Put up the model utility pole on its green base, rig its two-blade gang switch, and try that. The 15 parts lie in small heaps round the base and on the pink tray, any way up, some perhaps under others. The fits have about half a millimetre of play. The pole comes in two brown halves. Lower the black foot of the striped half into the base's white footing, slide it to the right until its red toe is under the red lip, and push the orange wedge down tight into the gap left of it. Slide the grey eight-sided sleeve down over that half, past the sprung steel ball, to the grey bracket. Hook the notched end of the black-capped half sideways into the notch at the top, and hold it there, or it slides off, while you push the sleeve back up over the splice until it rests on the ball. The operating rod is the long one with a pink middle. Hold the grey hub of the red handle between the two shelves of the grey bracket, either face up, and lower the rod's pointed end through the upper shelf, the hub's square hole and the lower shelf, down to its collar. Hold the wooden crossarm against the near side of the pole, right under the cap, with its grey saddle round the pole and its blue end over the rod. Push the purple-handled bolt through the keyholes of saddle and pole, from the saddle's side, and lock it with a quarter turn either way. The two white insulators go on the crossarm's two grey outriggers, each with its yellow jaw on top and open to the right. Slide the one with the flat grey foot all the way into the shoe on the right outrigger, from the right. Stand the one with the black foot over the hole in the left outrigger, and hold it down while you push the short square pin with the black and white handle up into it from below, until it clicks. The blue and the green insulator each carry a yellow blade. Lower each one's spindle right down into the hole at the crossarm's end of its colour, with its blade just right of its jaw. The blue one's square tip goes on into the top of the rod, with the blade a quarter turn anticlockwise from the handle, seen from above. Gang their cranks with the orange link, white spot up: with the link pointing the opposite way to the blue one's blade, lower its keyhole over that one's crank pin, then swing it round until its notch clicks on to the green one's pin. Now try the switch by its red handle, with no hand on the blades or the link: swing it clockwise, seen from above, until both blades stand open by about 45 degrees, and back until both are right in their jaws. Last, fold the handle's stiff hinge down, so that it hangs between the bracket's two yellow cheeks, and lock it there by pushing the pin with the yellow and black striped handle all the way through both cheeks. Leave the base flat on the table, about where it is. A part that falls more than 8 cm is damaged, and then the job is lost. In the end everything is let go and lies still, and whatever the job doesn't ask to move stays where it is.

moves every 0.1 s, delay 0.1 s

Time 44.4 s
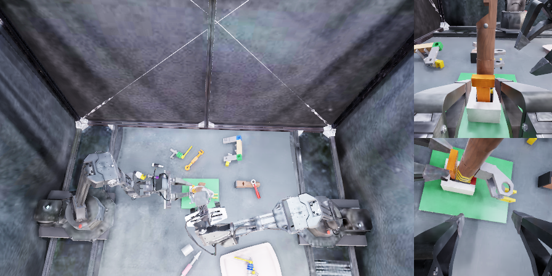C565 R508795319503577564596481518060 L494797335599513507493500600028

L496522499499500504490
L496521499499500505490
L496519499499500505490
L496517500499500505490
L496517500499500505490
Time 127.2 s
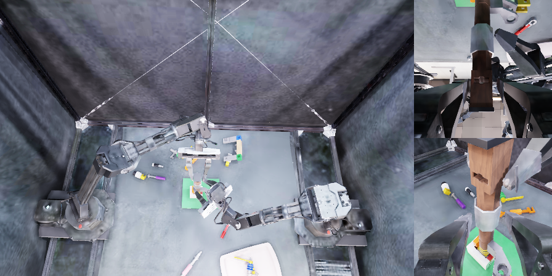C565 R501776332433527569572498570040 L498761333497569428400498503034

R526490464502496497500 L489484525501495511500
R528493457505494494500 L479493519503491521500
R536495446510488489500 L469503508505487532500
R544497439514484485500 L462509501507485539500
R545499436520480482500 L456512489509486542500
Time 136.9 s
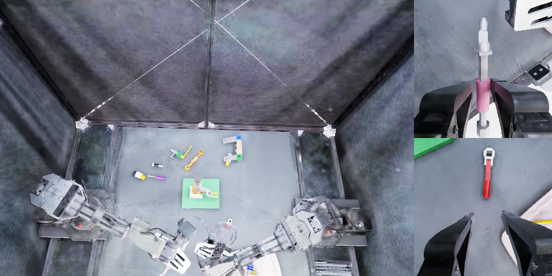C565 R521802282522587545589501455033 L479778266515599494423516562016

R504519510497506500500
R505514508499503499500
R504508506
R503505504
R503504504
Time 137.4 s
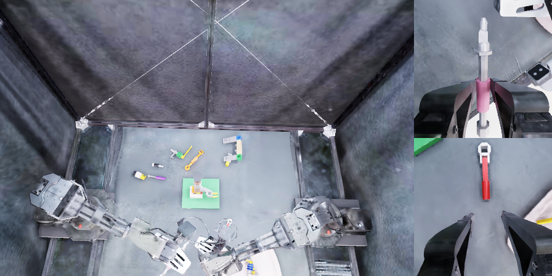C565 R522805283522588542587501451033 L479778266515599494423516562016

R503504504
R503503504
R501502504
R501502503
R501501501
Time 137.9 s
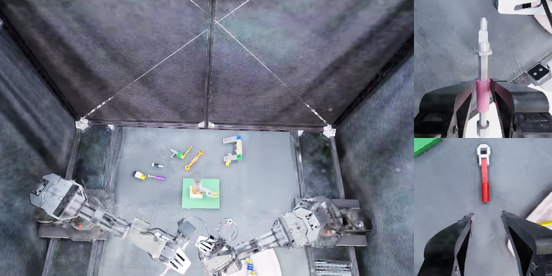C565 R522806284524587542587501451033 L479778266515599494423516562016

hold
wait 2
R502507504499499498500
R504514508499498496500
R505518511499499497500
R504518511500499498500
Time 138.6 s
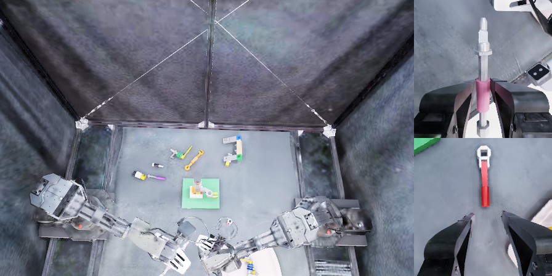C565 R524810287526587542588497452033 L479778266515599494423516562016

R504515508
R504513507
R502508504
R500504503
R500502501
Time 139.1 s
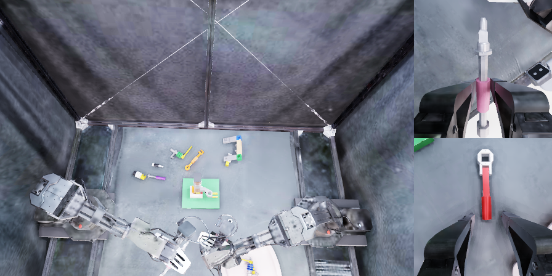C565 R525814289526587542588496453033 L479778266515599493423516562016

hold
hold
R500501501500501500468
R500501501500500500468
R500501500500500500481
R500501500500500500490
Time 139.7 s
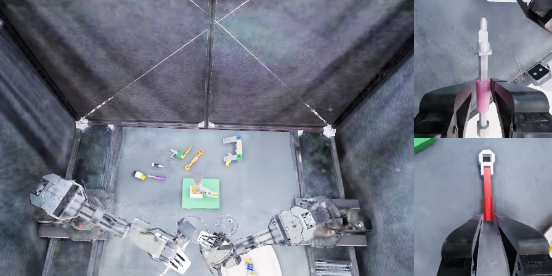C565 R525814289526587542588496453011 L479778266515599493423516562016

R500500500500501500490
R501500500500501500490
R501491499500500499490
R501481499
R500471499
R496463498
R495469497498499503490
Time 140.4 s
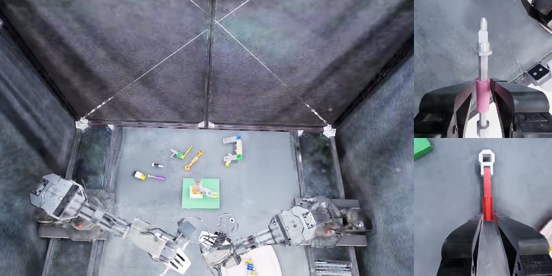C565 R527810290530585543588493452011 L479778266515599493423516562016

R494478497498499504490
R494486498499499503490
R495488498499500503490
R494488498499499503490
R494488498499499503490
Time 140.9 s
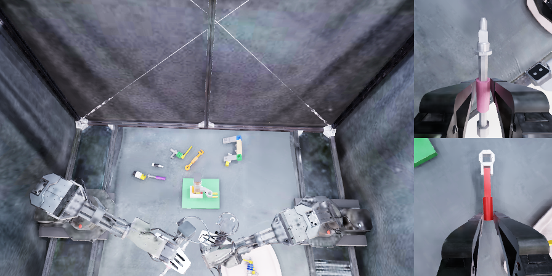C565 R526807289529586542588493453011 L479778266515599493423516562016

R496490498
R497494499
R499497499
hold
hold
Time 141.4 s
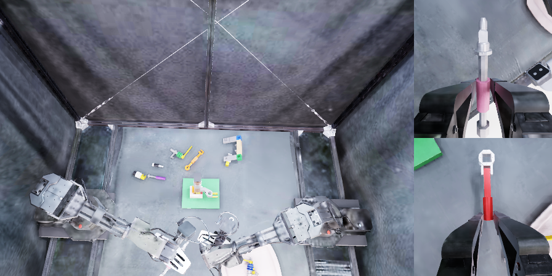C565 R525804289527587542589495454011 L479778266515599493423516562016

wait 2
R505491509498495501490
R510483518497490501490
R524471531498485502490 L503501505504507498490
R536465542499484502490 L506503510508513497490
R549466548500480502490 L515503513512523493490
R557471550500476501490 L522501513514529490490
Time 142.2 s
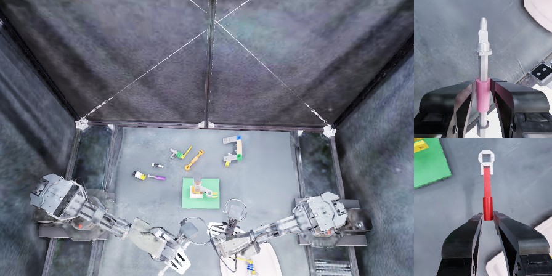C565 R538789303511589543598497480011 L482779270520598500439513578016

R559487547499468500490 L528497511516534488490
R559500544499462500490 L530494509518536487490
R543515531499458499490 L530492507520537488490
R529524520498457499490 L530491505521538489490
R508529507498456499490 L529490505523537490490
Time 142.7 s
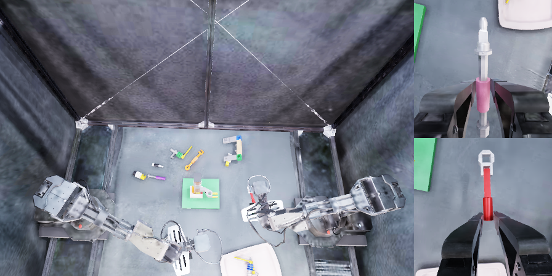C565 R556788317483591538590499543011 L495777275539592511494491599016

R495529501499456500490 L529490506524536491490
R476526496500457502490 L527491507526534493490
R464522494501458504490 L525492508527534495490
R456517500503466504490 L524493511529532497490
R454514506504473504490 L523495514531531499490
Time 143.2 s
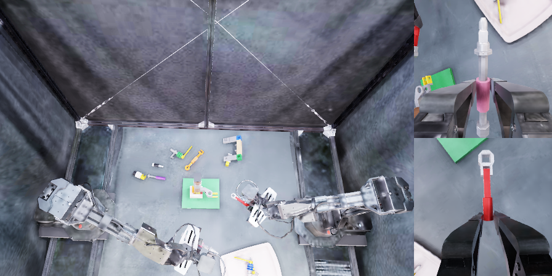C565 R545793316459589522548501588011 L506774280552583521539455581016

R460510510502485502490 L521496518532528501490
R467508510500494501490 L520497521534526503490
R482509507 L517499527535522506490
R492509503 L515500532537519508490
R497509501 L512501539538515511490
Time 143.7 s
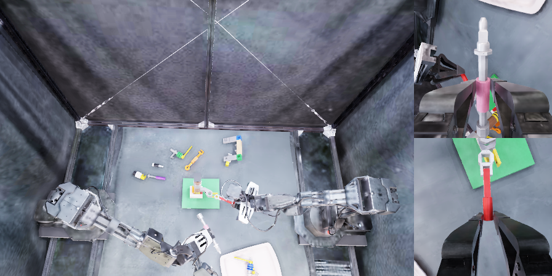C565 R534794319454587518535500594011 L514774289557572540568431525016

R498509501 L510501545539512512490
R498509500 L506500551540508514490
R499507501 L503498553541505515490
R500504500 L497496555541500515490
L493494555542497515490
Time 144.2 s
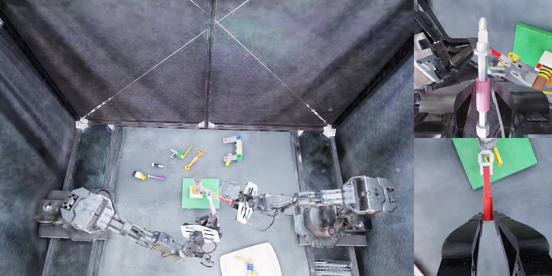C565 R533796319455588517536500593011 L517774309551550570583450476016

L490490552542495515490
L488487549541493515490
L490486538536494513490
L491485529532495511490
L495488517524498509490
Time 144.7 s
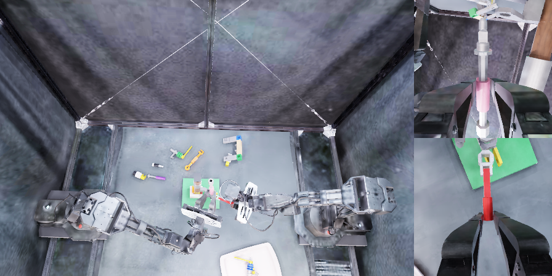C565 R533796319455588517536500593011 L514769328538510592592490463016

L498490509518500507490
L499494504510500504490
L498496503505500502490
L497497503503500501490
L497498503
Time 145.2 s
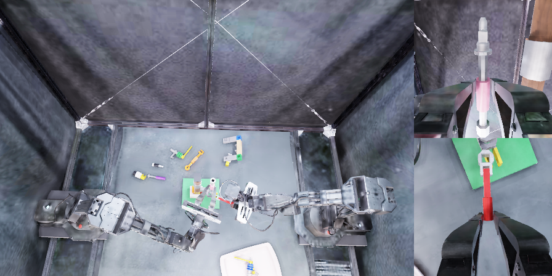C565 R533796319455588517536500593011 L515767329538502592592498462016

L497498503
L497498503
L497498502
L498498501
hold
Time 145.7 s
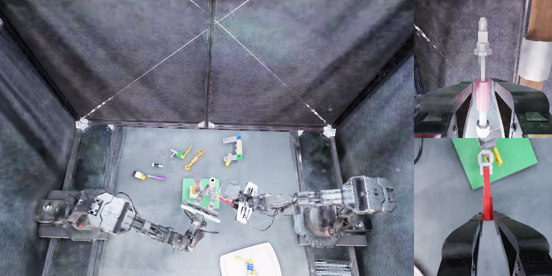C565 R533796319455588517536500593011 L514768329538501593593500462016

hold
L500498500
L500498500
hold
L500498500
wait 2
R498500502501501500490
R497501503501502501490
R497501502
R498500500
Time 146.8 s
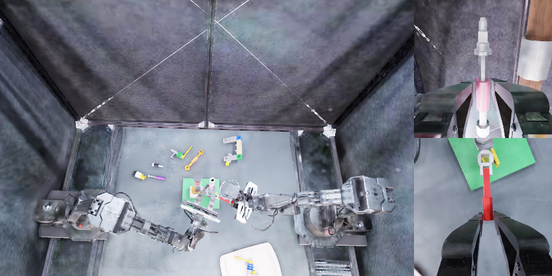C565 R533796320455587519538500592011 L514767329538500593593500462016

hold
hold
R496500501
R493500501
R492499502
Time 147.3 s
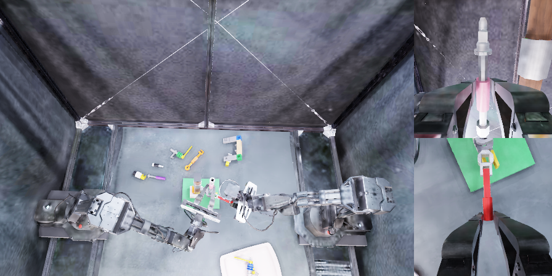C565 R532796320455587519538500593011 L514767329538500593593500462016

R492498502
R492499503
R492499504
R495499504
R498499503
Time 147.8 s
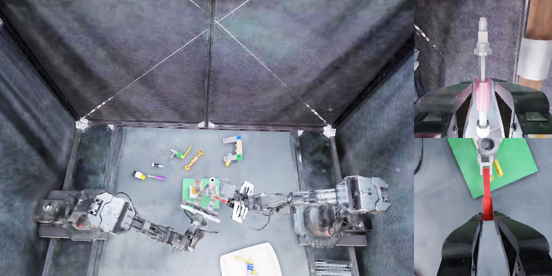C565 R529796320454587518537500593011 L514767329538500593593500462016

R499499502
R499498502
R499498502
R499499502
R499499502
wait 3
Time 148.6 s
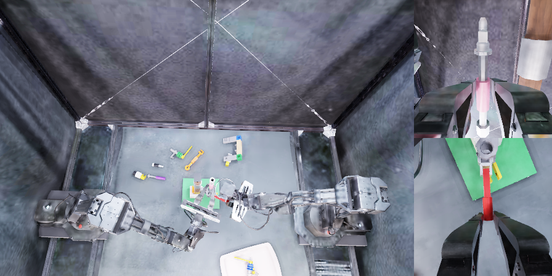C565 R529796321454587519537500593011 L514767329538500593593500462016

hold
R499500501 L500503500
R497500502 L500506499500499499490
R497500502501500499490 L499508499
R496500502 L500511499
R495499502 L501514499
R496499501 L501514499
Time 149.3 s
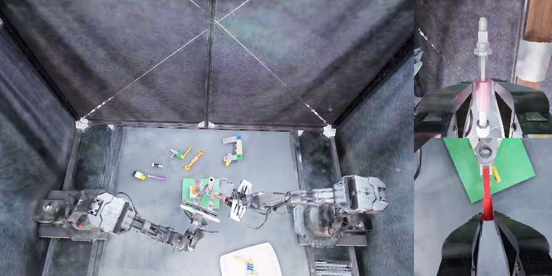C565 R527796322455587519537499593011 L514768330537500593593498463016

R498499501 L501512499
L501509499
L501508499
L501508499
L500507499
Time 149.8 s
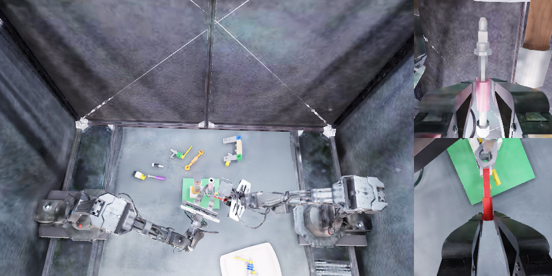C565 R527796322455587519537499593011 L514770330537500593593498463016

L501505499
L500502500
L501501500
hold
hold
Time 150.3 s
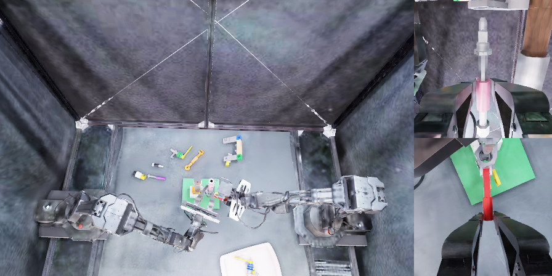C565 R527796322455587519537499593011 L514771330537500593593499463016

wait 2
L500505500501500499490
L500510500
L500513500
L500513500
L500513500
L500513499
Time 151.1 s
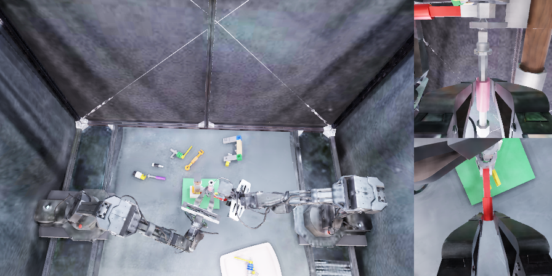C565 R527796322455587519537499593011 L514776330537499593593498463016

L500509500
L500505500
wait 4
L501502499
L501504499
L501506499
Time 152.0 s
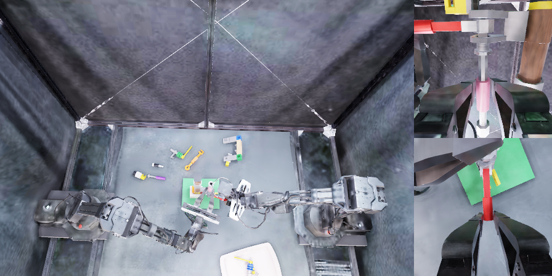C565 R527796322455587519537499593011 L514778330536499593593499464016

L501509499
L501508499
L501508499
L501508499
L501508499
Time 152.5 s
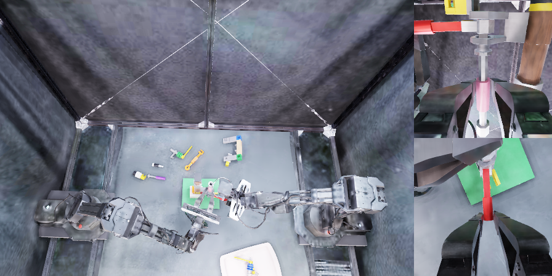C565 R527796322455587519538498593011 L514778330536497593593498464016

L501508499
L501508499
L501508499
L501508499
L501508499
L501508499
L501508499
L501508499
L501508499
L501505499
L501502499500501500490
L501500499
L501499499500503500490
L501499499500505499490
L501501499500506499490
L501501500498506499490
L501502499497507500490
L501502499498503501490
L501502499498500502490
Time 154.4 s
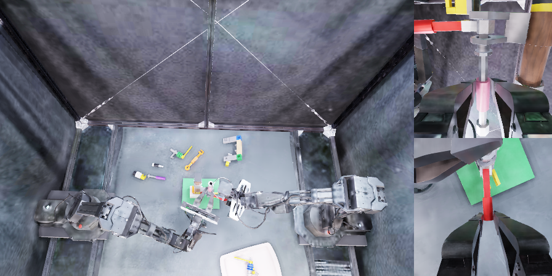C565 R527796322455587519538499593011 L514778330541497591591497459016

L501501499499497502490
L500502498499496502490
L500502498500495502490
L500502499500495502490
L500503498501494502490
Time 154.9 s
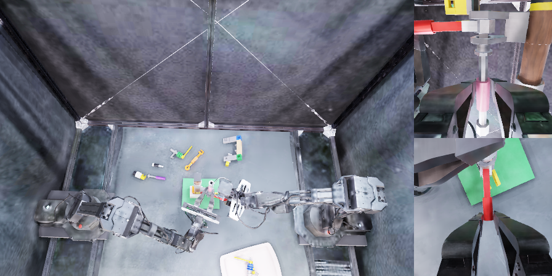C565 R527796322455587519537499593011 L514778330535499594594498465016

L500502498501494501490
L501502498502497500490
L500502499502501499490
L501502499501504499490
L501502499500506499490
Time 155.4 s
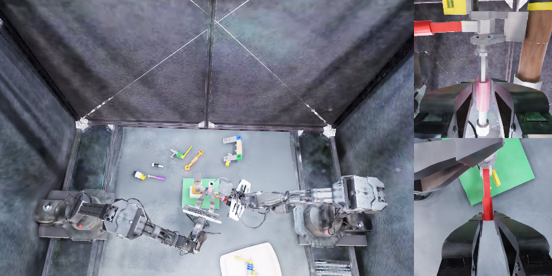C565 R527796322455587519538499593011 L514778330532495595595498468016

L501502499499506500490
L501502499497505501490
L501502499497504501490
L500502499498503500490
L500502498
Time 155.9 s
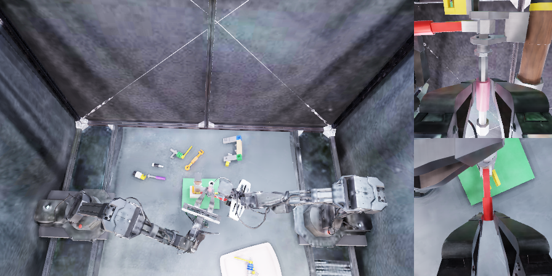C565 R527796322455587519538499593011 L514778330535497594594498465016

L500502498
L500502498
L500502498
L500502498
L501502498
L501502498
L500502498
L500502498
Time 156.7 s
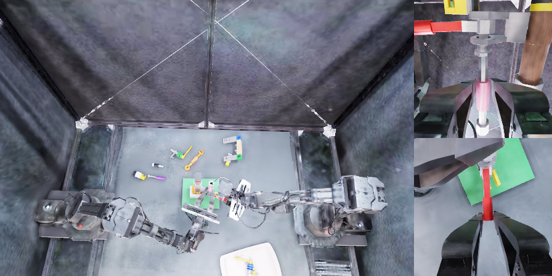C565 R527796322455587519538499593011 L514778330536496593593498464016

L501501498
L500502498
L500500498500502500490
L501498499501503499490
L501499499501505498490
L501499499500507498490
L501500499499507499490
L501500499498507500490
L501500499498503500490
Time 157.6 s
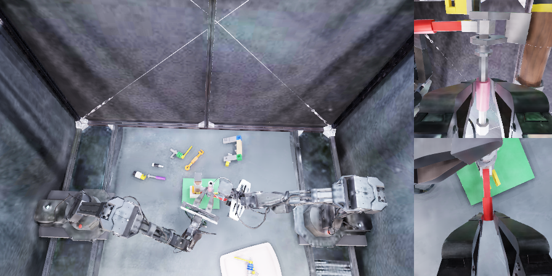C565 R527796322455587519538499593011 L514778330543496590590497457016

L501501499498499502490
L500501499499496502490
L500501499499494502490
L500501499500493502490
L500501498501493502490
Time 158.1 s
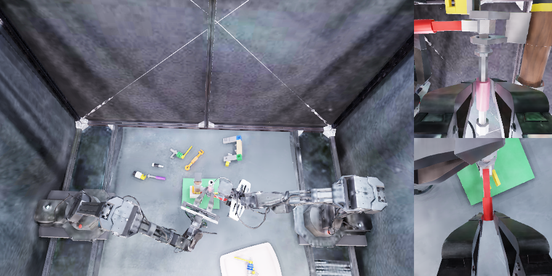C565 R527796322455587519538499593011 L514778330538498593593497462016

L500501498502493501490
L499501498502493501490
L500501498502496500490
L500501499502499500490
L501501499501503499490
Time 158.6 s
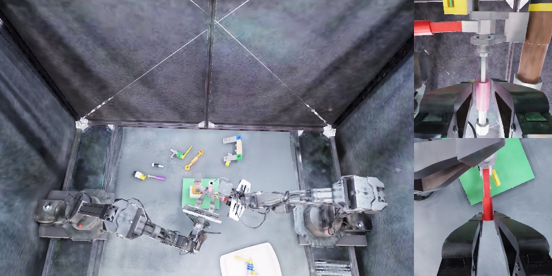C565 R527796322455587519538499593011 L514778330531496595595498469016

L501501499501505499490
L501500499500506500490
L501500499498506501490
L500500499498504500490
hold
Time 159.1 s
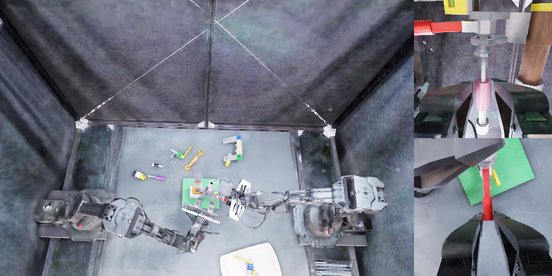C565 R527796322455587519538499593011 L514778330536495593593498464016

hold
hold
hold
hold
hold
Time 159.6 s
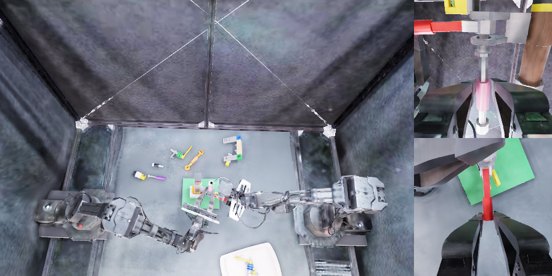C565 R527796322455587519538499593011 L514778330537496593593497463016

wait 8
L500498499
L500496500500500499490
L501495499
L501494499501501499490
L500494499
L501493499
L501494499
L501494499
L501494499
L501494499
L501494499
L501495499
L501495499
L501496499
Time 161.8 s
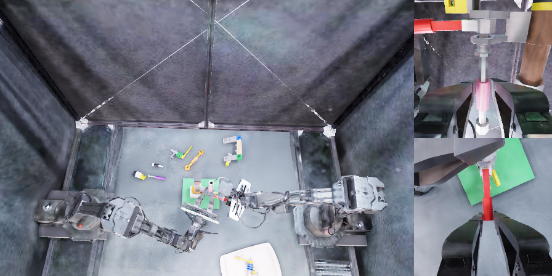C565 R527796322455587519537499593011 L514778330537496593593497462016

L501496499
L501498499
L501498499
L501498499
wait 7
L500503499501501500490
L500505499
L500507499
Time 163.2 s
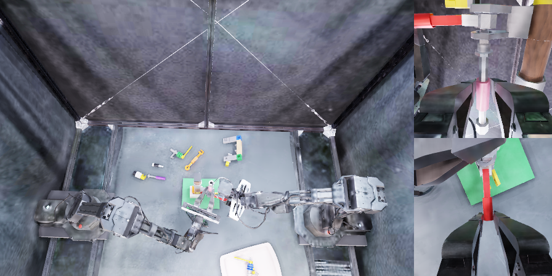C565 R527796322455587519538499593011 L514777330538495592592497462016

L500511500
L500515500
L500514499
L500514500
L500514500
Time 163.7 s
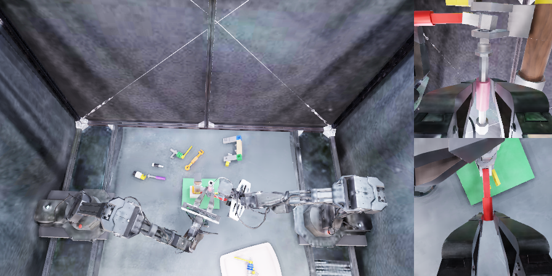C565 R527796322455587519538499593011 L514777330538493592592496462016

L500514500
L500514500
L500514500
L500514500
L500514500
L500514500
L500514500
L500512500
L500512500
L500511500
L500511500
L500511500
L500511500
L500511500
L500511500
L500511500
L500511500
L500508500
L500505500
L501502500500500501490
L501500499
L501500499500502500490
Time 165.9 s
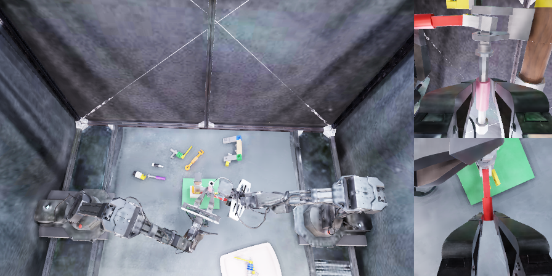C565 R527796322455587519538499593011 L514777329538493592592496462016

L501500499500504499490
L501500499500506499490
L502501500499508499490
L501502500498507499490
L501502500497505500490
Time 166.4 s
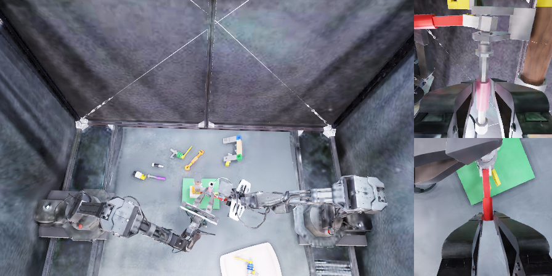C565 R527796322455587519537499593011 L514777329545492589589496455016

L500502500497499501490
L500502501498495501490
L499502501499493501490
L499502500500492501490
L500504500500491502490
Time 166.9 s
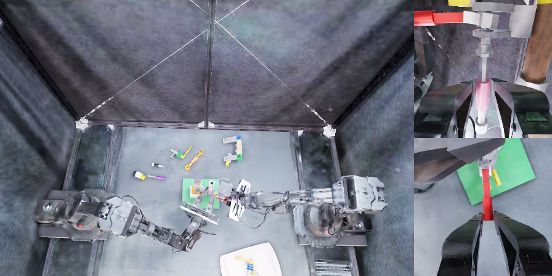C565 R527796322455587519537499593011 L514776329541494591591496459016

L500505501501491502490
L499506501501490502490
L499506502501490502490
L499506502501495500490
L500506503501499499490
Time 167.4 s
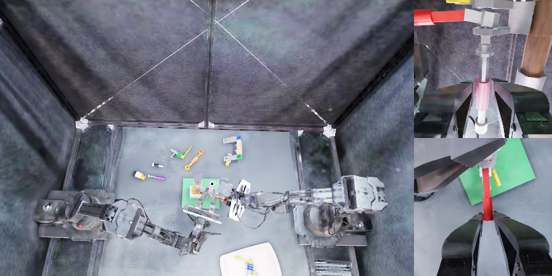C565 R527796322455587519537499593011 L514776329530493595595497469016

L500507503501503499490
L500507503500505500490
L500508503499506501490
L499507503497505502490
L499507502497503502490
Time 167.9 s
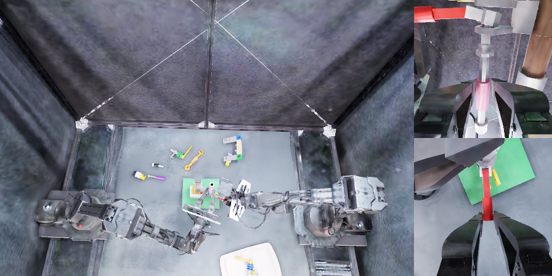C565 R527796322455587519537498593011 L514776329536491593593496463016

L499507502498502501490
L499507502
L499507502
L499507503
L499507503
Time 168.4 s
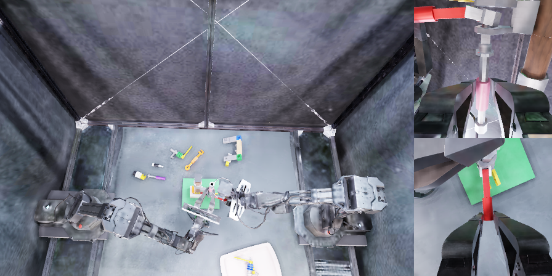C565 R527796322455587519537499593011 L514776329538491592592496461016

L499507503
L499507503
L499507503
L499507503
L499507503
L499507503
L499507503
L500503502
L500499501499500500490
L499497501
L498495502498500500490
L498497502
L498498502
L497499502
L497499502
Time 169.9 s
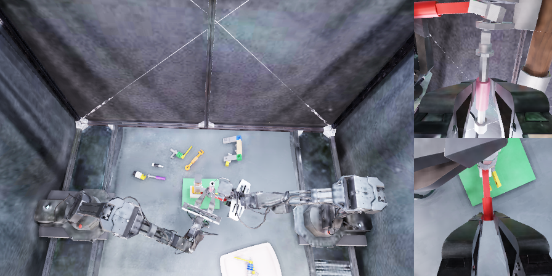C565 R526796322454587519537499593011 L515775329539492592592495461016

R502502500 L497500502
L498499502
L498500502
L498501501
L498501501
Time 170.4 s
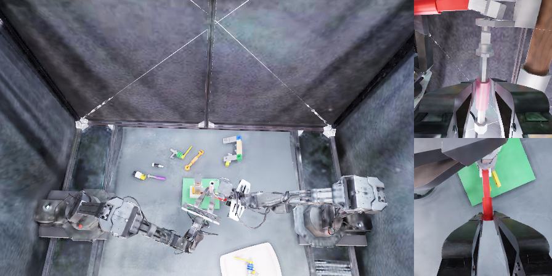C565 R526796322455587519537499593011 L514774329539493592592495460016

L499501502
L499502502
L499502502
L499501502
L499501502
L499501502
L499502501501499501490
L499503500502499500490
L500508500
L500511501
L501514501
L501511501
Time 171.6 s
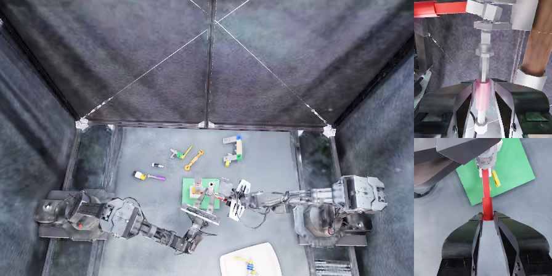C565 R527796322455587519537499593011 L514776328539492592592495461016

L501512501
L501514501
L502516501
L502516501
L502516501
